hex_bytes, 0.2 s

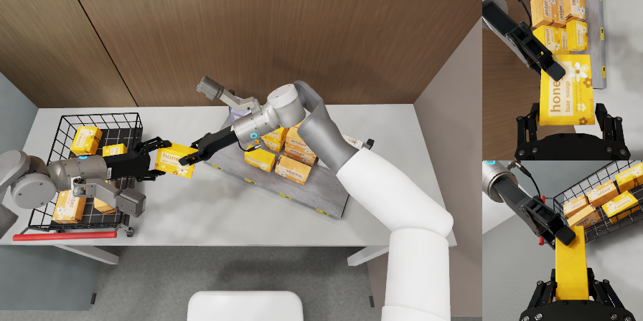R -148 608 324, -89 41 -21, 4 52 86, 34. L -201 606 318, 68 57 46, -33 80 -50, 71. Camera 879, -3 89 45, 100 3 0

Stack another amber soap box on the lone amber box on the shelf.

73A8AC72B70E7C97B9FFF7EA8346B28147BC77D05A
